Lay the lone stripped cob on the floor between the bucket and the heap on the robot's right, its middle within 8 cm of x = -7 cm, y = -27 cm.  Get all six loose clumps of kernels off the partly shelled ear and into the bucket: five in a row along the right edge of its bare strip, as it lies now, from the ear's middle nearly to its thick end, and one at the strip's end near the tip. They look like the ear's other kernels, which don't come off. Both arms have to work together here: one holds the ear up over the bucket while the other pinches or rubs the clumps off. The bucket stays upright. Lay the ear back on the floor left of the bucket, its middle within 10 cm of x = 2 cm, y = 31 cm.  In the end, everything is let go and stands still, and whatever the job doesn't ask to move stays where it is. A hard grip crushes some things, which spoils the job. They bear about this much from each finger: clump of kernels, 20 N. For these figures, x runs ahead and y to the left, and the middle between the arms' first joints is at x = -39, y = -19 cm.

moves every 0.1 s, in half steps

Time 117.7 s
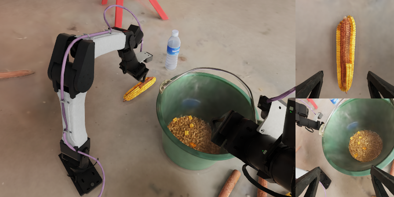C552 R542593299484566573583549474076 L486658402521596517572497431068

hold
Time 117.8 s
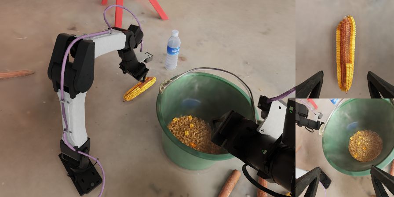C552 R542593299484566573583549474076 L486658402521596517572497431068

done
